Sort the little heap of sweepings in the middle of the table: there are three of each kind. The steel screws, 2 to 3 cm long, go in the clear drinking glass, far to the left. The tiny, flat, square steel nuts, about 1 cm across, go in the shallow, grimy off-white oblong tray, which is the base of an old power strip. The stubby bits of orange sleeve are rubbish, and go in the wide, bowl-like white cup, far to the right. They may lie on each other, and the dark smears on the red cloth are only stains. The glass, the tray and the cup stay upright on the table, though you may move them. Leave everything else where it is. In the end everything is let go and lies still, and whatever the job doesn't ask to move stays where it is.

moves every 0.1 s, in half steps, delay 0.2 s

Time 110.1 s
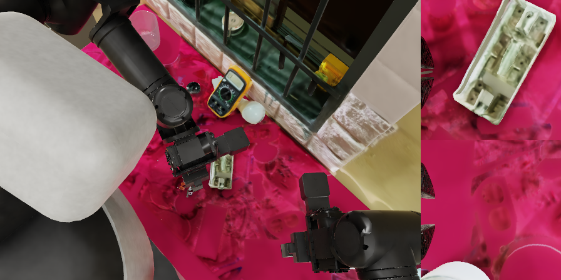C569 R550718264500600500600500506028e555623200 L490733309500600499539499408009e438631365

L503506502
L500500500
hold
hold
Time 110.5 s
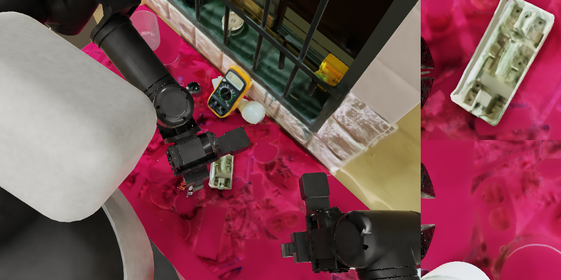C569 R550718264500600500600500506028e555623200 L490733309500600499539500408009e439631365

hold
hold
L500502500500500500492
L500502500501500498492
L500490500
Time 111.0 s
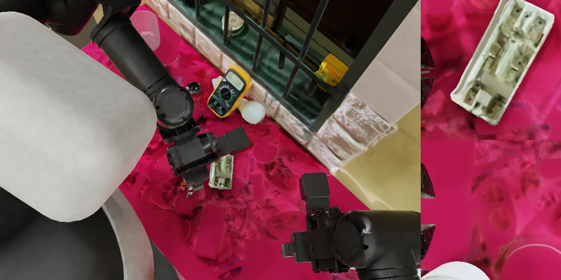C569 R550718264500600500600500506028e555623200 L490733309500600499539500408007e439631365

L499478502
L496452515
L496432528
L490426545
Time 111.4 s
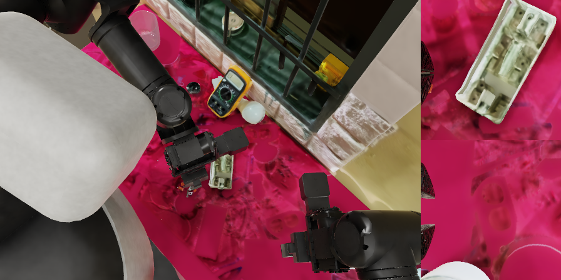C569 R550718264500600500600500506028e555623200 L489731309500600500539500408001e437629366

L484426556
L492456539
L504484514
hold
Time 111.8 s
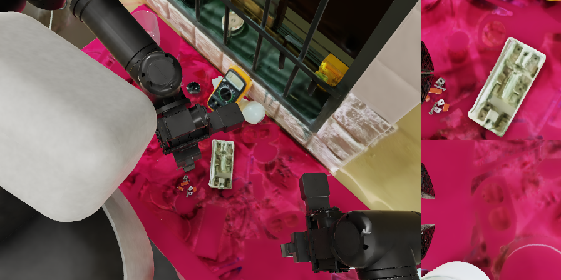C569 R550718264500600500600500506028e555623200 L486717317500600500539500408001e431622372

hold
R481500511 L492496527500510500500
R463500524498502499500 L484494553500518500500
R451502533499504502500 L482494578503516500500
R454502533500506503500e508500535 L483494576503516500500
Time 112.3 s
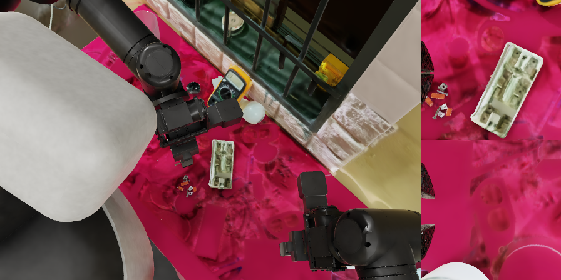C569 R548717266501600500600499505028e555624202 L485716320500600499534499406001e429619374

R456504529e512492533 L482494575502516501500
R461502527498502499500 L482494575500516500500
R454502530498504499500 L482494575501516498500e467486510
R454504530499504502500 L482492575503516500500e469490506
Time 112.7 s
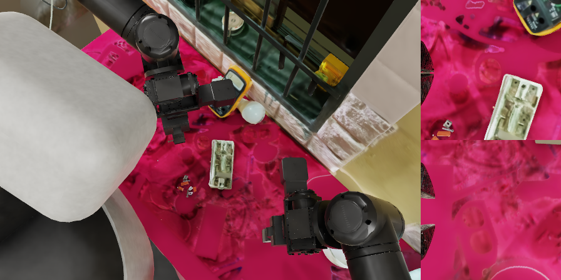C569 R539717272500600500600500501028e556626209 L480715334500600499521499402001e423613377

R454506530499504502500 L483492570501516498500
R458506531e501506534 L484490572501516498500
R454508530500502500500e498506534 L483488573500516500500
R456508529500504500500 L484488572501516498500
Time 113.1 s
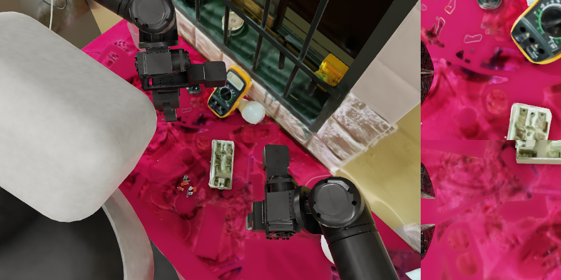C569 R530718279500600500600500497028e556629215 L476714348500600499507499400001e417610378

R454510530 L484486572503516500500
R456514529500504500500 L481486569502518501500
R453514527499504502500 L484484569501518498500
R449512526499504502500 L482484568501516498500
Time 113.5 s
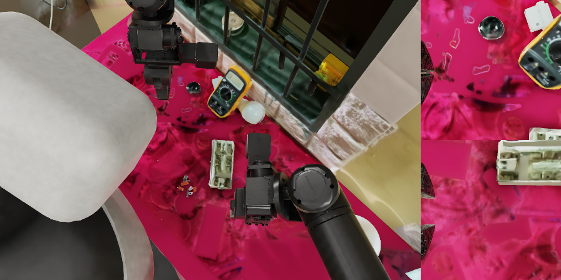C569 R522720286501600500600499494028e555631222 L471712362499600499493499400001e412607379

R452508528500504500500 L482482565501516498500
R449506526500504503500 L482482565501518498500
R451506527 L479484565500518500500
R452504528499504502500 L478488564500518500500
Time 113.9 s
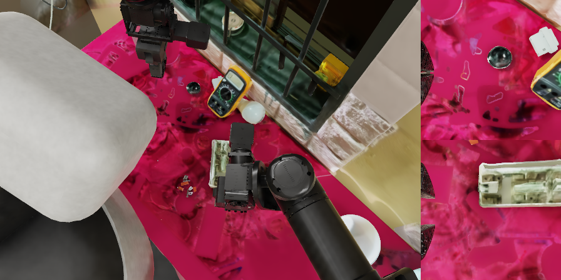C569 R514721291501600500600499490028e552635228 L468710375500600500482500402001e408604380

R451504530e491502544 L476490565500518500500
R451504527499504502500e493496545 L474490566502518501500
R456502529 L472492567502516501500
R456504529500504500500 L474494569500516500500
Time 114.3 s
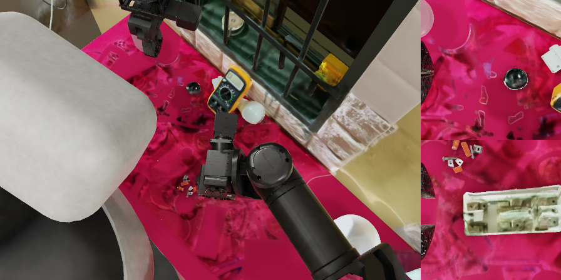C569 R503722298499600500599500486028e549637237 L464707390500600499466500406001e401598380

R454506530 L473496570500516500500
R451510527500504500500e483500545 L473496570502516501500
R468506515e496486535 L482498542502508501500
R479506514 L484498536502506501500e485510496
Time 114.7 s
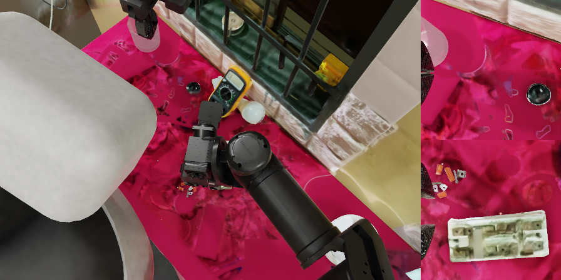C569 R496723304500600500599500483028e546639243 L460706401501600499455500411001e397595379

R476508517500502500500 L486498540500510500500e485512496
R470508519 L484500543500506500500
R481506508e497490523 L489500527
R485508506e500484523 L493500522
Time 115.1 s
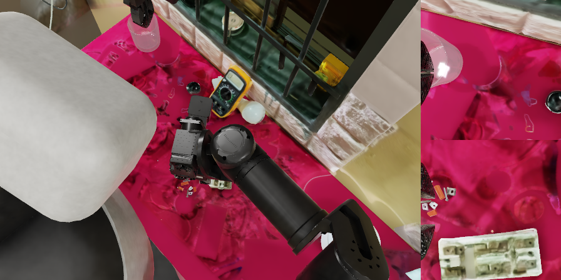C569 R490724308500600500598500481028e544638250 L457705411500600500448500415001e394596379

R488506509 L494500523
R485506509 L493500525
R487506507 L494500518
R489506504 L494500513
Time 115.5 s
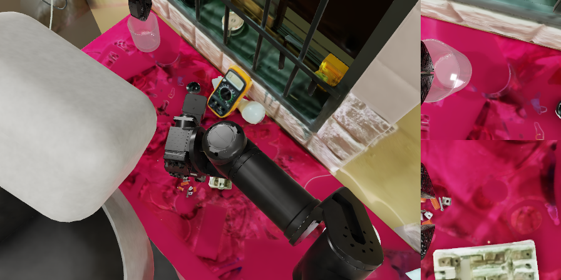C569 R487726310500600500598500481028e543636254 L455705416500600500447500415001e394596379

R488506503e499488517 L496502512
R488504503e501484518 L496502512
R493502505 L496500512
R493504505 L496500512
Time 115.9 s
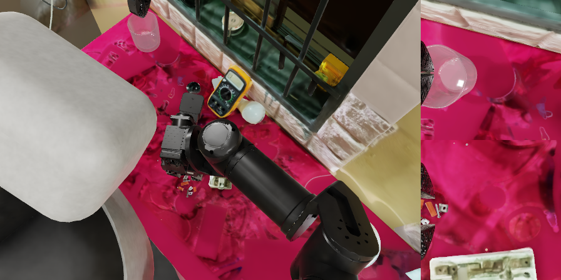C569 R485727311500600500598500480028e542636256 L454705418500600500447500415001e394596379

R493502502 L497500508
R494500501 L499500504
R494500501
R494500501
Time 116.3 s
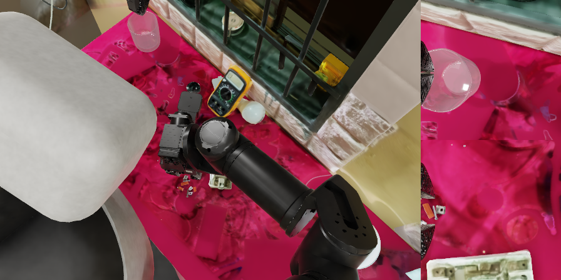C569 R484727311500600500598500481028e542635258 L454705420500600500447500415001e394596379

R496500499
hold
hold
R498504499500498500489 L497524490
R498506499500498500490 L494548482
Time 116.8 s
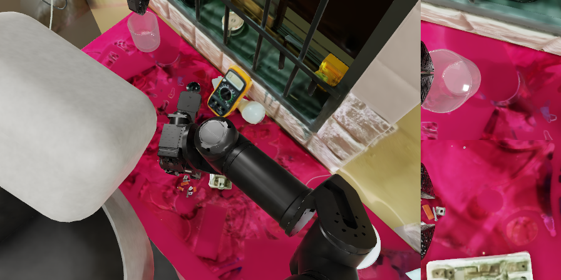C569 R484727311500600500598500481028e541635258 L454705420500600500447500415001e394597379

R498506499500498500492 L492560481
R500506500 L496562489
R500508500500496500500 L500562497
R498508499 L498560499
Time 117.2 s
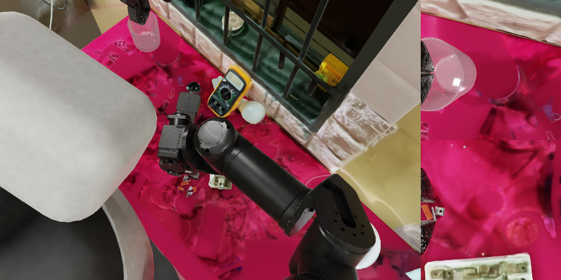C569 R484728311500600500598500482019e541635258 L453714418500600500447500415001e396600379

R498506499 L498540499e508528499
R500506500499498502500e501492508 L498522499e501518498
R500508500e500492510 L503506500500500497514
R505506504501496498500 L502500501500500497509
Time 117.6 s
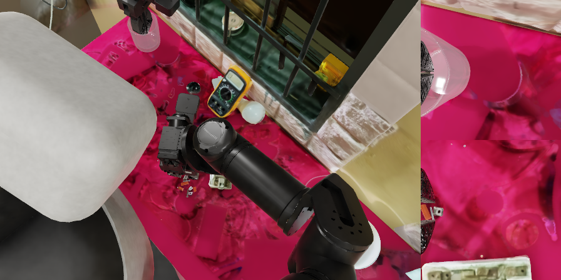C569 R484729311500600500599500484018e541635258 L453724417499600500447500415001e399605379

R502506501 L500480503500500500506
R502504501 L500460503
R502504501500498500500 L503446502
R500504500 L502446501
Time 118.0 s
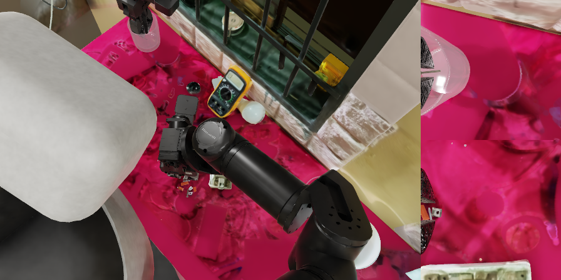C569 R484731311500600500599500485018e541635259 L452722417499600500446499416008e398604379

R500504500 L503454502
L503474502
R500502500500498500500 L500478500
L497476500
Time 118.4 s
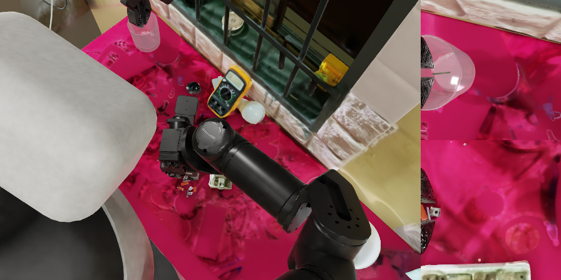C569 R484732311500600500599500486018e540635260 L453713418500600500446500416008e395600379

R500502500 L500476503
L502480501
L500484500
R500502500 L499486502e487504497
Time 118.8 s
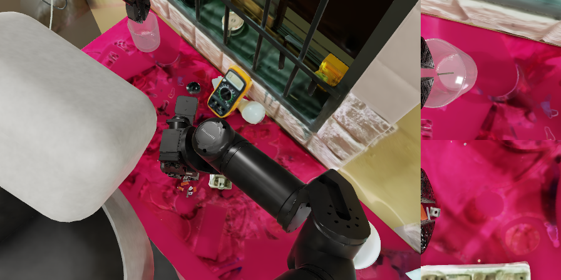C569 R484732311500600500599500487018e540635260 L453709418500600500446500416008e393599378

L499488502e487504497
L501490498
R500502500500498500500e495510496 L501488498
Re495512496 L500488500
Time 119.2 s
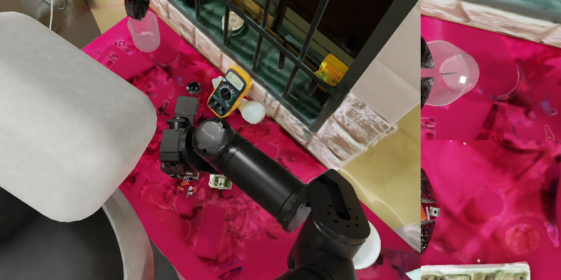C569 R484732311500600500599500487018e540635260 L453707418499600500446500416008e392599378

L502492501
hold
hold
hold
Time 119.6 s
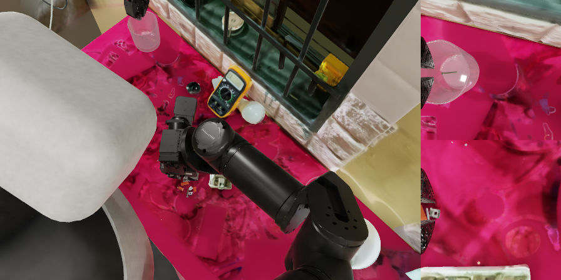C569 R484732311500600500599500488018e540636259 L453705417499600500446499416008e391599378

hold
hold
hold
hold
R500502500
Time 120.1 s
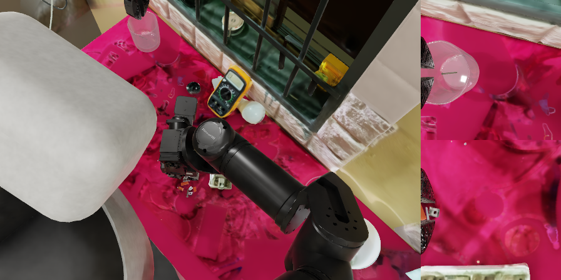C569 R484732311500600500599500488018e540636259 L453705418500600500447500415008e391599378

R502504501
R500504503
R498506503
R496506502
R497506500
R497506500
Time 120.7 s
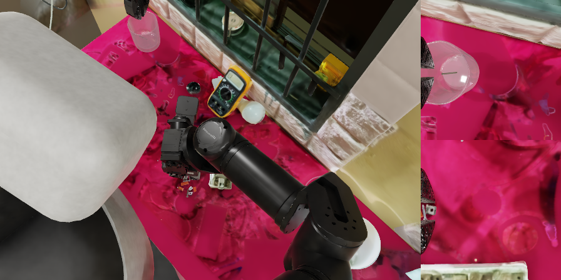C569 R484733312500600500599500487018e539636259 L453705418500600500447500415008e391599378

R496506502
R500500500
R500500500
hold
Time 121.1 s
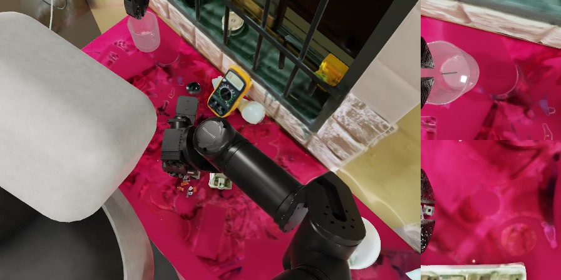C569 R484734312500600500599500488018e539636260 L453705418500600500447500415008e391599378

hold
R500502500500500500483
R500502500500500500483
R501494498500500500489
R501484498500500500492
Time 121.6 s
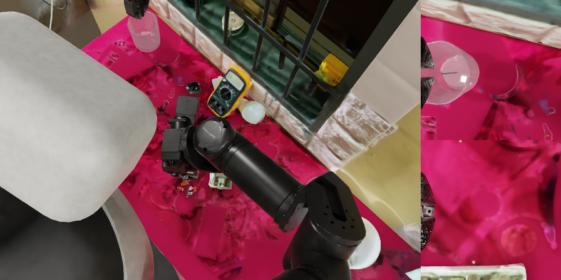C569 R484734312500600500599500488010e539636260 L453705418500600500447500415008e391599378

R507464501500500500492
R515450504500500500492
R528446504
R534448502
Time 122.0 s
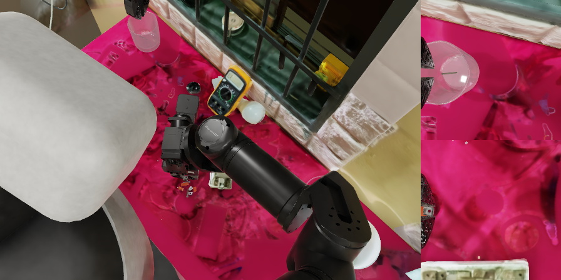C569 R485729311500600499599500488009e541634259 L453705418500600500447500415008e391599378

R523468503
R506488505
R497496500
R499496502
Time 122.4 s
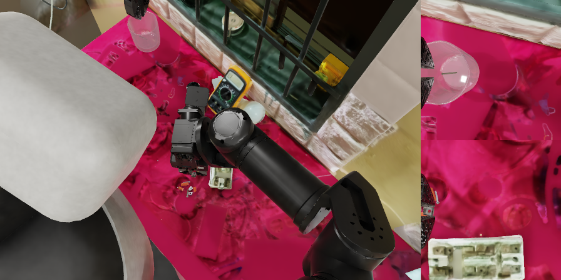C569 R490722311500600499599500487009e545630257 L453705418500600500447500415008e391599378

hold
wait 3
R509502507500486500492
R520506513500472500492
R529506518501468498492
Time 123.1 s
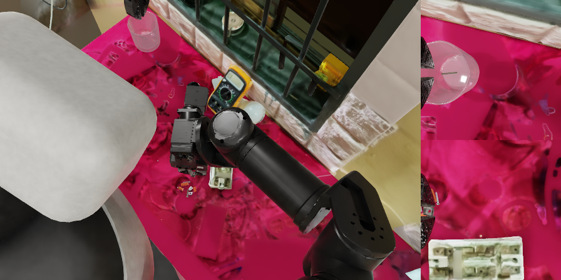C569 R490721312499600500599500490009e545629258 L453705418500600500447500415008e391599378

R528506517501468498492
R526508515501468498492
R526508515498468499492
R526508515498468499492
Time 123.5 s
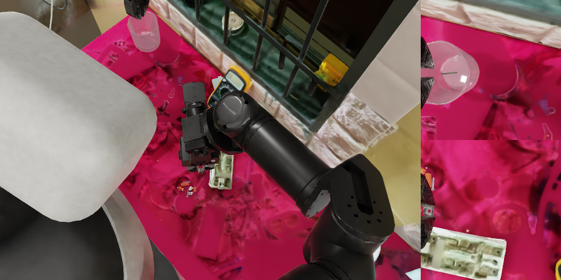C569 R495723315499600500599501514009e544625263 L453705418500600500447500415008e391599378

R526508518501468498492e486498517
R522510517501468498492e488500516
R512512514499472502492
R507508508499482502492
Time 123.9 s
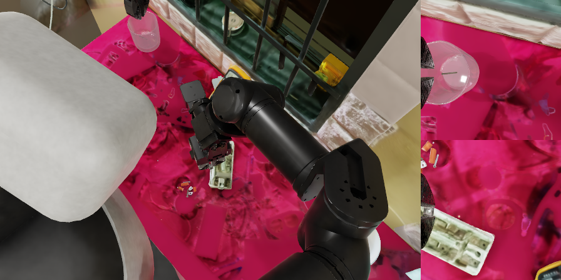C569 R501725318500600500593500537009e542623267 L453705418500600500447500415008e391599378

R511508506501490498492
R509510502500490500492
R506510502500490500492e499482512
R505508504500492500492e499482512
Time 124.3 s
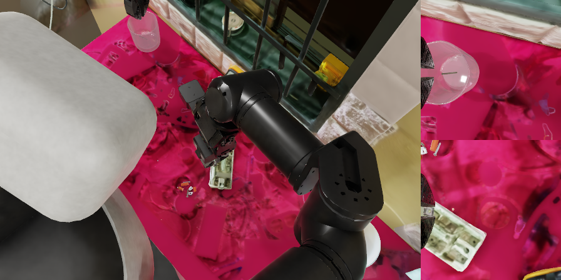C569 R503726320500600500588500548009e540622269 L453705418500600500447500415008e391599378

R509508502500492497492
R509510502498494499492
R503508500
R503506500500498500520
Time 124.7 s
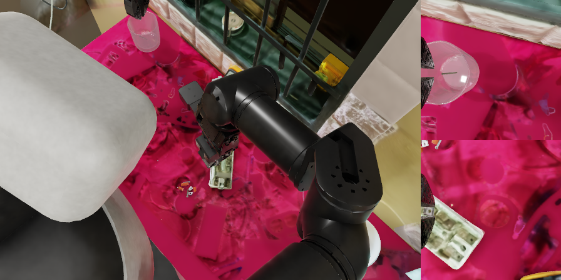C569 R504728321500600500585500553009e540619271 L453705418500600500447500415008e391599378

R500506500500498500520
R498504499500500500517
R498502499500500500507
hold
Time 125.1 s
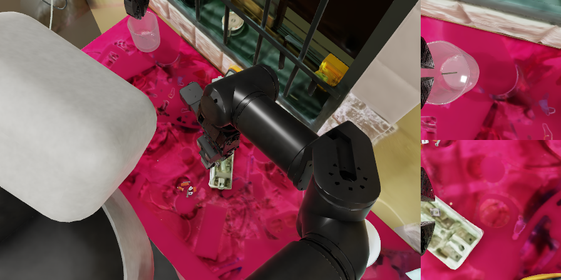C569 R505729321500600500584500554023e540619271 L453705418500600500447500415008e391599378

hold
hold
R498488499
R500474497
R497478495501484498500
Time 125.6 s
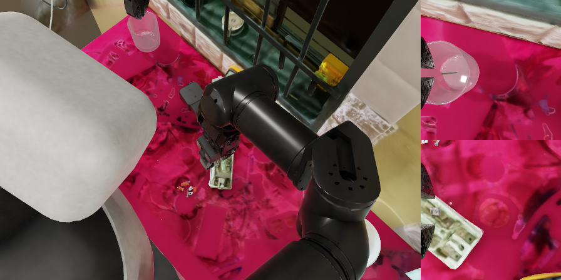C569 R505729321500600500584500554027e540619271 L453705418500600500447500415008e391599378

R493490489501470498500
R486496479498464499500
R488496480500464500500
R489498481501462498500
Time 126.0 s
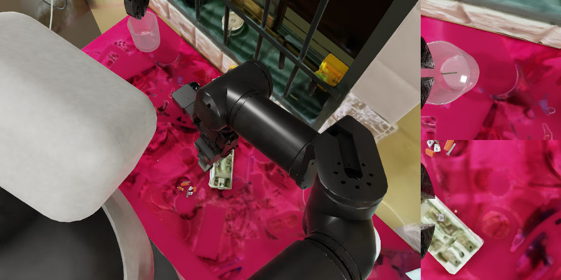C569 R503726319499600500578500563027e541616271 L453705418500600500447500415008e391599378

R492498478500462497500
R489498479498464499500
R490498480500464500500e505492497
R493500479500464497500e507498495
